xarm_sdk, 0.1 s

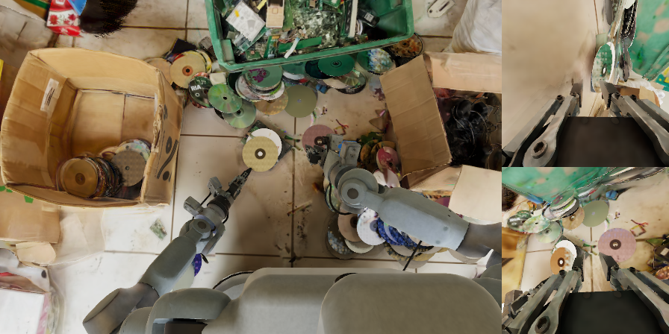R 420 -46 134, 53 26 -81, -1 -95 -31, 28. L 356 148 30, 70 -50 -50, 41 -29 87, 31. Camera 136 131 1347, 18 1 -98, 0 -100 -1
right.set_servo_cartesian([420.2, -46.5, 133.6, -159.0, -30.3, -11.3])
right.set_gripper_position(237)
left.set_servo_cartesian([356.3, 148.4, 30.0, 120.0, 0.1, 54.5])
left.set_gripper_position(257)

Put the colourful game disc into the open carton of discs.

right.set_gripper_position(226)
left.set_servo_cartesian([357.2, 149.0, 29.5, 120.2, -0.1, 54.5])
left.set_gripper_position(252)
